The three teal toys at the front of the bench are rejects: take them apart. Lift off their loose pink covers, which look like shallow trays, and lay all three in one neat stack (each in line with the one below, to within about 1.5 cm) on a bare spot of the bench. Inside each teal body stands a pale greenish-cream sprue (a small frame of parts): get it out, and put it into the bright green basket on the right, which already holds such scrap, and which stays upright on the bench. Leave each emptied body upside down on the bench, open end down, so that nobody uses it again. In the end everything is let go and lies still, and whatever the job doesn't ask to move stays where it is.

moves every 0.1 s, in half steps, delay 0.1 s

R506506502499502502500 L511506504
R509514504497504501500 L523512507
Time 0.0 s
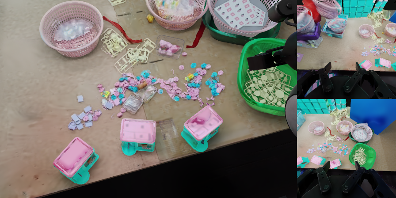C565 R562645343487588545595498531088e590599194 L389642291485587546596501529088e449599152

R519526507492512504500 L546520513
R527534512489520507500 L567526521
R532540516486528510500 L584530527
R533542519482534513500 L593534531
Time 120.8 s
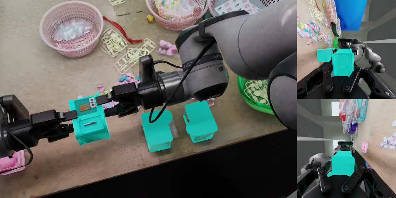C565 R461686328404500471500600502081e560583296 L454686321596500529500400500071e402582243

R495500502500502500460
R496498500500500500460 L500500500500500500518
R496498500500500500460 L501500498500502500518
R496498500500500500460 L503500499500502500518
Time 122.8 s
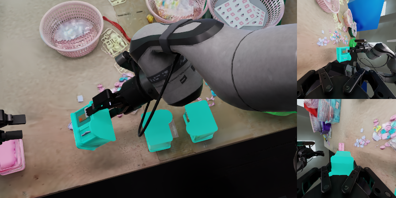C565 R460699328423561479558579520074e558575275 L422678312586544526543410510088e422572223

R514542486510500446490 L469500486490498509500
R513542488510500446490 L478504490492500504500
R512542490511502449490 L482506491493500502500
R510542491511502449490 L482506491491500501500
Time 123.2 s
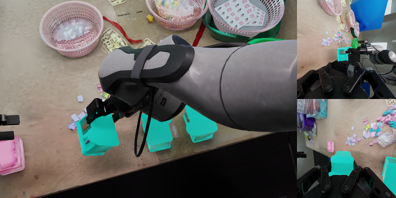C565 R461704326443581484577559525074e556574271 L420676311583549526548413511088e425571220

R512544492511504449490 L482506491491500501500
R514550490512504447490 L485504494494500500500
R514556490510504446490 L490502498
R515560493510506446490 L496500500
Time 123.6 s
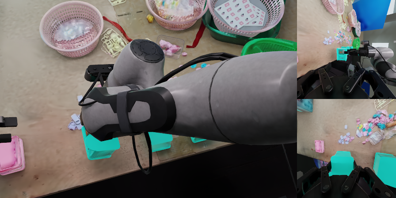C565 R462708323466594492589535530074e554575270 L418677310583550525549414514088e425571220

R515562499510506446490
R515562501507506453490
R516560504504504461490
R519556507501504468490
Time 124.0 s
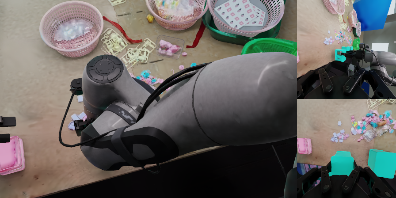C565 R462713320487599499594513530074e550576272 L417677310583550525548414514088e424571221

R522550510500504472490
R523546513500504478490 L503496499
R521542512498504482490 L503496499
R522542510499502485490 L503496499
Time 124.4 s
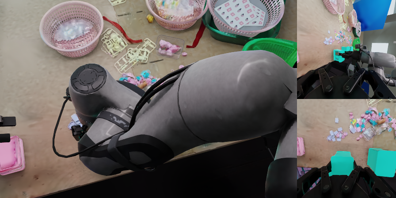C565 R462717319494600501595506529074e547578274 L417677310583550525548413514088e424571221

R522542508499502487490 L503498499
R522536510499502487490
R520532514498502489490
R520528516500502489490
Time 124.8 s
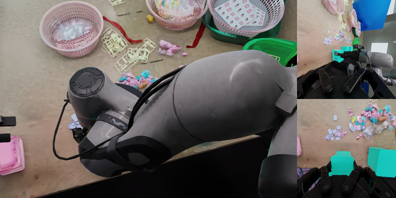C565 R462720318496600500596504529074e546579275 L417677310583550524548413514088e424571221

R517524517500502489490
R517524517500502489490
R516524515500500489490
R515522512499500491490
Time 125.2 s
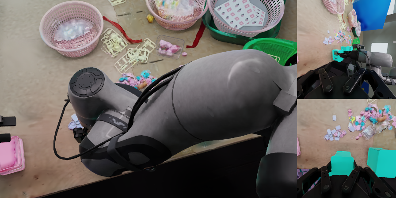C565 R463721319497600501596503529074e545579276 L417677310583550524548413514088e424571221

R510516508498500493490
R505508504
hold
R501496498
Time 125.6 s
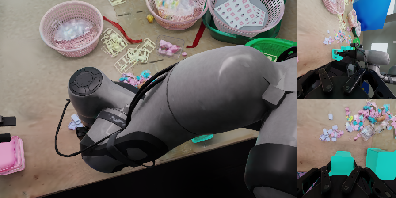C565 R465724320500600500596500529074e543580278 L417677310583550524548413514088e424571221

R501494496
R503496497
R503496497
R504496500
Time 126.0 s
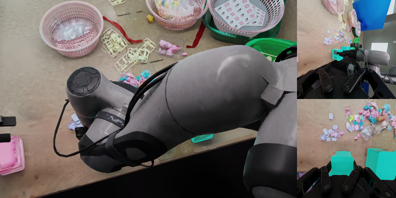C565 R464724320500600500596500529074e543581278 L417677310583550524548413514088e424571221

R504496500
R504496500
R504496500
R504496500
R504496500
R505498498
R505500498
R505500498
hold
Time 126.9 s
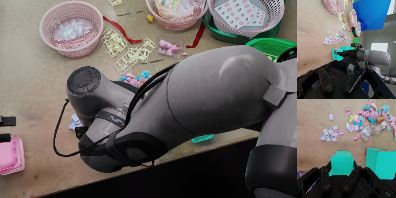C565 R464723320500600500596500529073e543580278 L417677310583550524548413514088e424571221

hold
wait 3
R502504501
R506506502
R504506501
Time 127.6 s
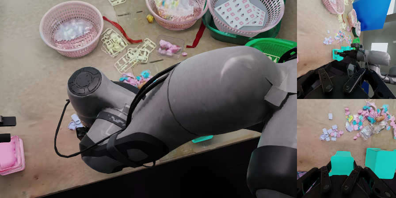C565 R465723320501600500596499529073e544580277 L417677310583550524548413514088e424571221

R501504503
R499504502
R497504503
R497504503
R497504503
R495504502501500503515
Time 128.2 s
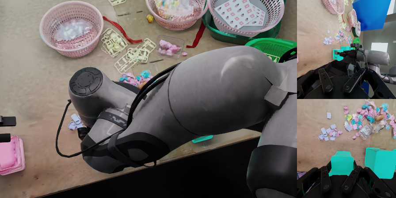C565 R466724320501600500596499528073e544580278 L417677310583550524548413514088e424571221

R496504500499500502515
R497504501499500502515
R497504501500500500510
R498496499
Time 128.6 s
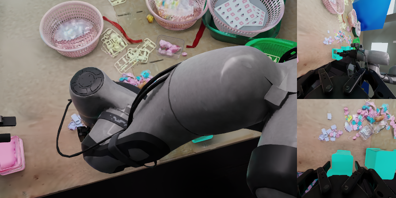C565 R466724320500600500596500528088e544580278 L417677310583550524548413514088e424571221

R498486499
R498466499
R499446497
R500424496
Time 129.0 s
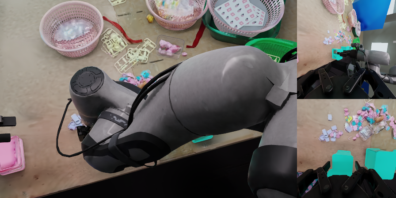C565 R465722321500600501596500528088e545579277 L417677310583550524548413514088e424571221

R503410493
R504412491
R502420490
R502446490494498498500
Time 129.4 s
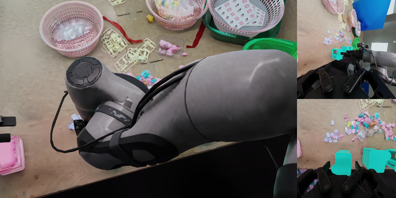C565 R465712322499600502596500527088e549577272 L417677310583550524548413514088e424571221

R500470489494498498500
R500486489494498498500
R500494489494496498500
R500496489493496497500
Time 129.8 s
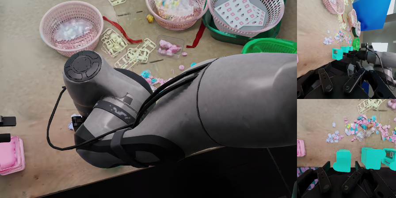C565 R465707322499600503596500527088e552575270 L417677310583550524548413514088e424571221

R500496489494498498500
R498494493
R497494497
R498494499
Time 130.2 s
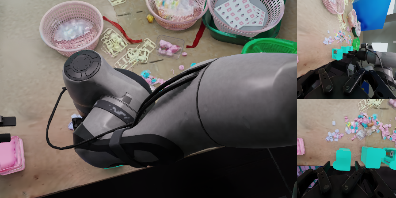C565 R466707320500600501596500528088e552575269 L417677310583550524548413514088e424571221

R497496501
hold
hold
hold
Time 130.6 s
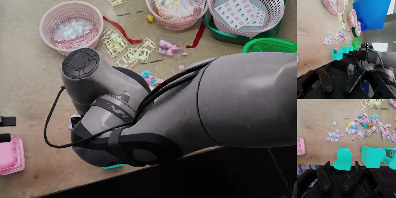C565 R465707320500600500596500528088e552575269 L417677310583550524548413514088e424571221

hold
hold
hold
hold
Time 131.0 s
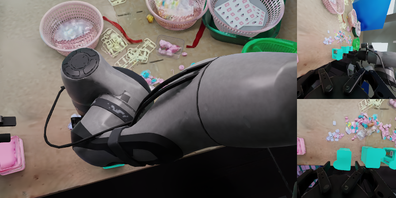C565 R465707320500600500596500528088e552575269 L417677310583550524548413514088e424571221

hold
hold
hold
hold
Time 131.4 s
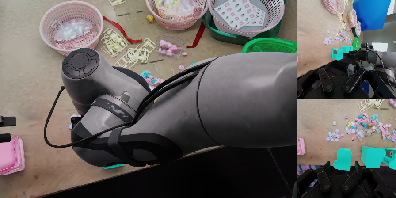C565 R465707320500600500596500528088e552575269 L417677310583550524548413514088e424571221

hold
hold
hold
hold
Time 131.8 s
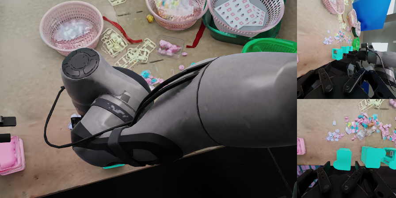C565 R465707320500600500596500528088e552575269 L417677310583550524548413514088e424571221

done
